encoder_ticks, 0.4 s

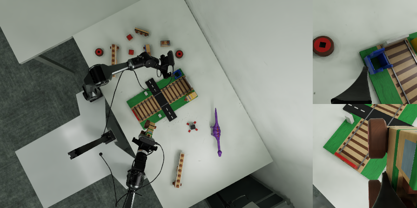R joints 47 60 -38 0 35 10, 190 -98 175, 44 46 -77, 63 -77 -10, 31. L joints -5 110 -86 -32 36 31, 503 179 141, 54 -37 -75, -34 -92 21, 75. Camera 294 -5 1331, 2 4 -100, 88 -47 0
2580,2726,1611,2048,2443,2159,31,1988,3302,1066,1681,2463,2399,75

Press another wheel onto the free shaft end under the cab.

2629,2714,1638,1932,2426,2157,0,2035,3399,994,1736,2415,2422,76
